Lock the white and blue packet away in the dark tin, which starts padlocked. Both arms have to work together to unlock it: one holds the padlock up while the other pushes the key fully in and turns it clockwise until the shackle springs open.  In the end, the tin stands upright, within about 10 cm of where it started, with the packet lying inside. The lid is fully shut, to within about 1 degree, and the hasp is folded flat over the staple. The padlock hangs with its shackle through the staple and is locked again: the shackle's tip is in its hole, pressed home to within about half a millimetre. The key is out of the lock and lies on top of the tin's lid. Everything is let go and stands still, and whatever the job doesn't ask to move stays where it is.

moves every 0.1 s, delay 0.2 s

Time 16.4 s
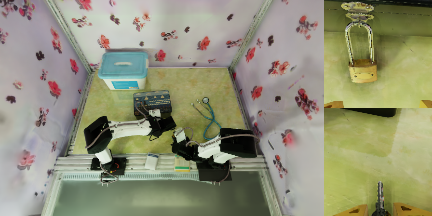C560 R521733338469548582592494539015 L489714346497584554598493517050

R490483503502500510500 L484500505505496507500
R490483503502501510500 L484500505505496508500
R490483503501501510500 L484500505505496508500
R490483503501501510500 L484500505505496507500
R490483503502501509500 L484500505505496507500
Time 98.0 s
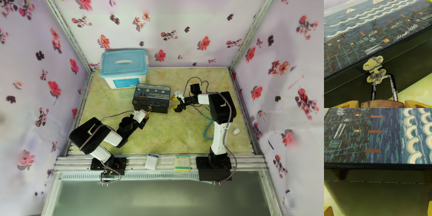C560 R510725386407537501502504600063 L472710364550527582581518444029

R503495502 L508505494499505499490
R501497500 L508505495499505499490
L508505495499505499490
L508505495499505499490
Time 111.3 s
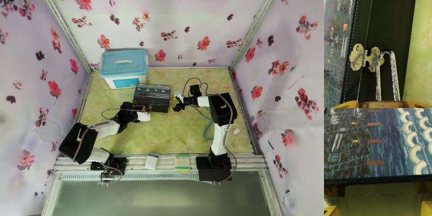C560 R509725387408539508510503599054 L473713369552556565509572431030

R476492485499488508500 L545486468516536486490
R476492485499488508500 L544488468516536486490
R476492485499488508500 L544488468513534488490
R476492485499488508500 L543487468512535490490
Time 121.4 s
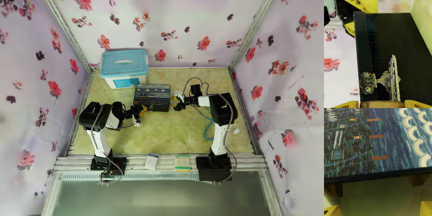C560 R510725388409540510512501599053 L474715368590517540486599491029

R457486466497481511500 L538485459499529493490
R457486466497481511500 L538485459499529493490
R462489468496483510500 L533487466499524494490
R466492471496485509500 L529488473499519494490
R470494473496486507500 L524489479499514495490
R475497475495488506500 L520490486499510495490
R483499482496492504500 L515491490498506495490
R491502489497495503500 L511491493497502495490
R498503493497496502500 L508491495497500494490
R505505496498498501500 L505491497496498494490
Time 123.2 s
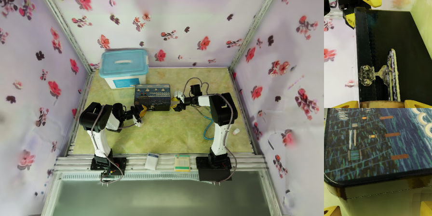C560 R511726387409541509510502599053 L474715368588517545489598485029

R470493481496488508500 L523488480501515494490
R469491478496486510500 L525486479501517494490
R466490474496485511500 L527486476501519494490
R463489471496483511500 L529485474501520493490
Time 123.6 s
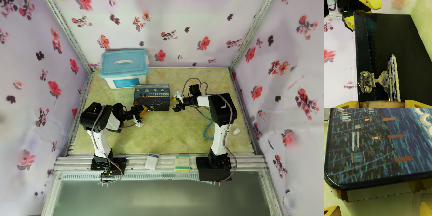C560 R509726386409541507509503600053 L475715368588517545489598484029

R463489470496482512500 L530472475502521494490
R462488469496482512500 L532460475503521495490
R462488469496482512500 L532460475503521495490
R464489470496482512500 L532463476506522493490
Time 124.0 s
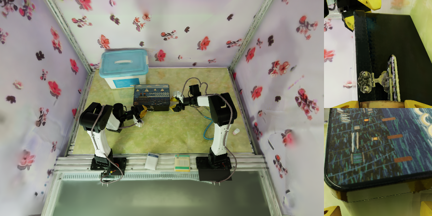C560 R509726386409541507510504599053 L475715368587519545488598482029

R465490470496483511500 L532480477508523491490
R466490470496483511500 L532493476508523490490
R466490470496483511500 L531503477508523490490
R465488469496482512500 L530505476508523490490
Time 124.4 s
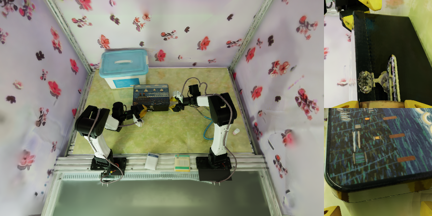C560 R508725386409541507509504600053 L475713367586522545487597478029

R465488467495481513500 L529509475504522491490
R464488465495481513500 L527508474500521493490
R463488463494480514500 L527506474496520494490
R463488463494480514500 L526506473494520495490
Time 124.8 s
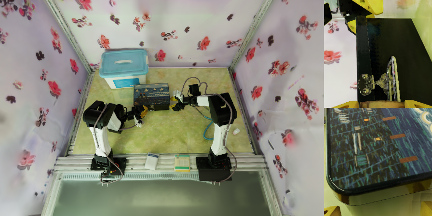C560 R509726388410543510512503599053 L476716368588513545491599490029

R463488463494480514500 L527502473493520496490
R463488463494480514500 L527497472493520497490
R463488463494480514500 L527494472493520497490
R463488463494480514500 L527490472494520497490
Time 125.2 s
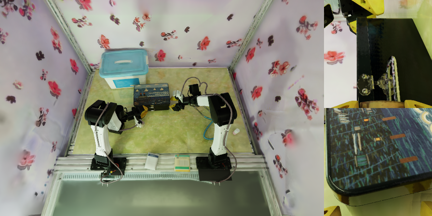C560 R509726388410543510512502599053 L476716368588512545491599492029

R464488463494480514500 L527489472495520497490
R464488463495480514500 L528486472497520496490
R464488463495480514500 L528483473499520496490
R464488463495480514500 L528482473500520496490
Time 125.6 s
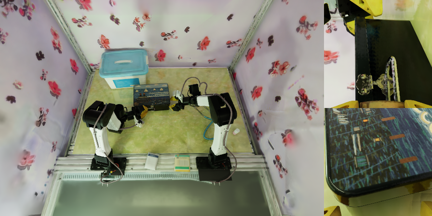C560 R509726388410543510512503599053 L476716368588514545491599486030

R464488463495480514500 L528483473501520495490
R465488464495480514500 L528483474503521495490
R465488464495480514500 L528483474504521495490
R465488464495480514500 L528483474504521495490
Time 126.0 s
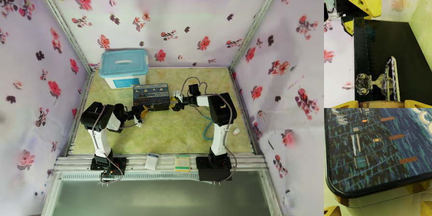C560 R508726388410543509512503599053 L476715367588517544490598482030

R465488464495480514500 L528483474504521495490
R465488464495480514500 L527483475504520494490
R465488464495480514500 L527483475504520494490
R465488464495480514500 L527483475504520494490
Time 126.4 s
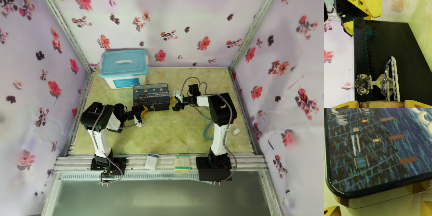C560 R508726388410543509512503599053 L476715367588517544490598482030

R473490470496483512500 L523486479504517495490
R481492476496486510500 L518488483503514496490
R488494482497489508500 L513491487502511497490
R495495487498492506500 L509493490502509498490
R501497492498494504500 L505495493501506498490
R507498497498497502500 L502497497501504499490
R509498501498499501500 L500498498500502499490
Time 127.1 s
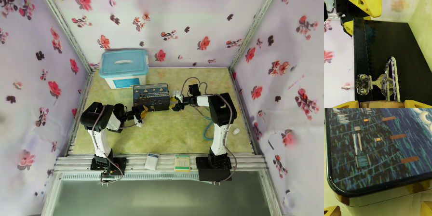C560 R509726388410543509511502599053 L476716367588517544490598482029

R511498506499501501500 L497499500500501500490
R513495502500498504492 L496499498500502498490
R514493496500495507492 L495499496499504497490
R510492495499495507495 L496499495499504497490
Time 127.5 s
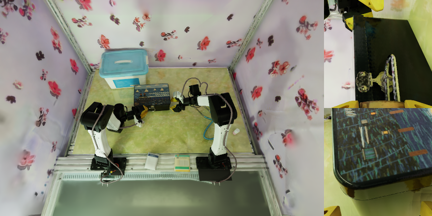C560 R510727386410544507510503599051 L476715368588518545490598482029

R507492491499494507491 L495499494499506496490
R504492489499494507491 L494498492499507495490
R503492489499495507486 L493498492499507495490
R502493490498496506490 L494498491499508494490
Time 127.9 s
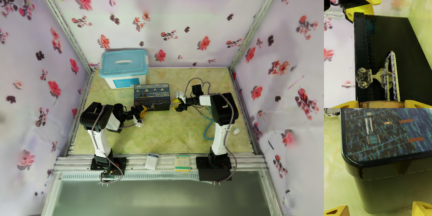C560 R513726385409541506507503600041 L475715368588517545490598482029

R499495490498497505490 L497498492499508495490
R497496491497498504495 L498498492499507495490
R495497492497498504500 L500498493499506495490
R494496495498498504500 L500498493499506496490
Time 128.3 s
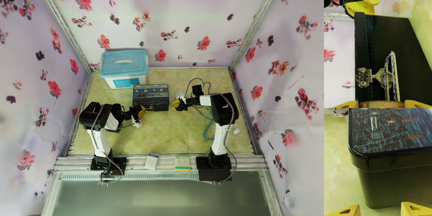C560 R513725383408539503504502600025 L472715367589516543491598481029

R493495496499498504500 L500498493499506496490
R494495497499498504500 L500497493499506496490
R496496498499499504500 L501497493499506496490
R497496498499499504500 L501497494499506496490
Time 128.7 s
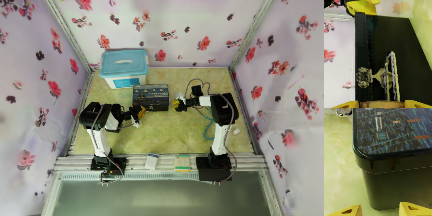C560 R512725382408538502504504600024 L472715367589516543492598482029

R497496498499499504500 L501497494499506496490
R497496498499499504500 L501497494499506496490
R498496498499499503500 L501497494499506496490
R498496498500499503500 L501497494499506496490
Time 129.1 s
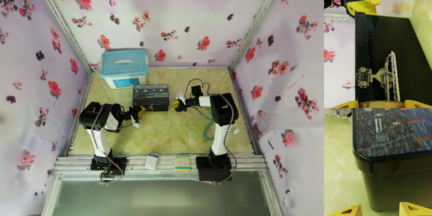C560 R511725382408538502504504600024 L472715367589516543492598482029

R498496498500498503500 L501497494499505496490
R498496498500498503500 L502497495499505497490
R498496498500498503500 L503497495499504497490
R498496498500498503500 L503498496499504498490
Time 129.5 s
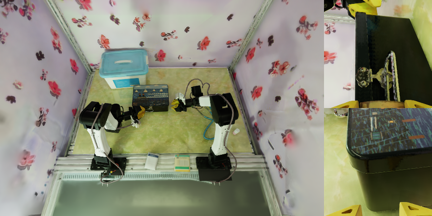C560 R511725382408538502504504600024 L471715366590514541493598481029

R498496498500498503500 L504498496500503498490
R498496498499499503500 L503497496500503498490
R498497499 L503497496500503498490
R499498500 L503497497500503499490
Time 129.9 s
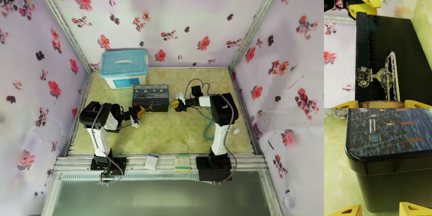C560 R511725382407537502504504600024 L471715366590514541494598481029

L503497497501503499490
L503497497501503499490
L503497497501503499490
L503497497501503499490
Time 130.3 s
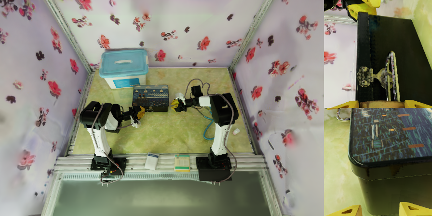C560 R511724382407536501503505600024 L471715366590514541494598480029

L503497497501503499490
L503497497501503499490
L503497497
L502498498
L502498499
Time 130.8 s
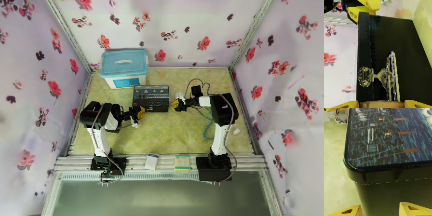C560 R511724382406535501503505600024 L471715366591514539494598480029

L502498499
L502498499
L502498499
L502498500
R499502505500499500500 L502497500500501501490
R499503510500497500500 L501496500500500503490
R497503510 L501495500499500505490
R495505507 L501494501498499507490
R496510499497499499500 L500493503499499508490
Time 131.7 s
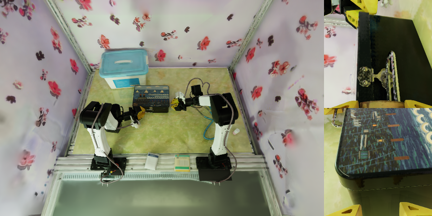C560 R510722384406535501502503600024 L471715365591514539494598479029

R495511498496499499500 L499494505500498509490
R494511497496499499500 L502497504501499507490
R493510496496499499500 L506500502502499506490
R489508494496497500500 L512500499503502504490
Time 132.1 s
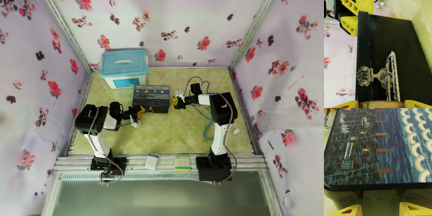C560 R509721385406534501501501600024 L471713365591519537490596476029

R484506490497495501500 L517497496504504503490
R479505485497493503500 L519496493504506502490
R476503482496491504500 L520494491504508501490
R471501477497489505500 L524493488504510501490
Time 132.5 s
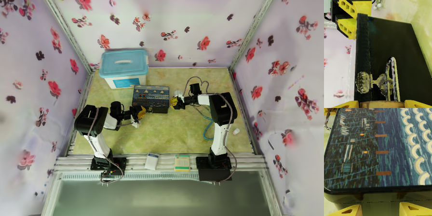C560 R508721384406534500501502600023 L473713364591520537489596475029

R467500473497487506500 L527492485504512500490
R465499471496486506500 L531479484506514503490
R463498468496485507500 L536467482508516506490
R464498469496485507500 L537465482510517506490
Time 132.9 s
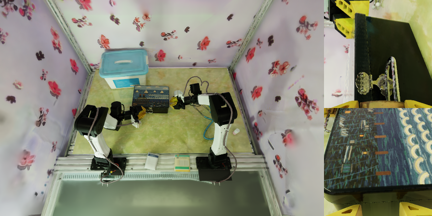C560 R508721385406534500501503600023 L473714365590522537488596473029

R464499468496485507500 L537465483512518505490
R464499467496484507500 L535474482511518500490
R464498467496484507500 L534481481510518496490
R463498466495484507500 L531492480509517491490
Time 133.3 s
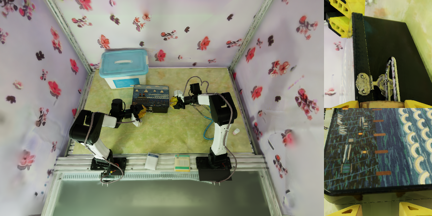C560 R508721385406534501502502600023 L474712365588530537480594471029

R464498466496484507500 L529501479508517488490
R463498465495483507500 L527507479507516485490
R463498464495483508500 L525509478506516484490
R462498463494483508500 L524509478501514486490
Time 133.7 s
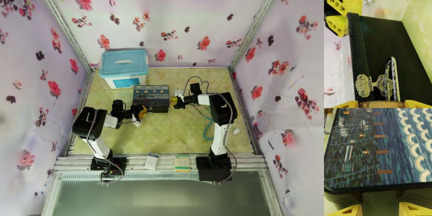C560 R508721386406535502503501600023 L474714366588528538483594471029

R461498462494482508500 L524510478496513489490
R461498461493482508500 L524503477493512495490
R461498461493482508500 L525497477492512499490
R461498461493482508500 L527488476493512504490
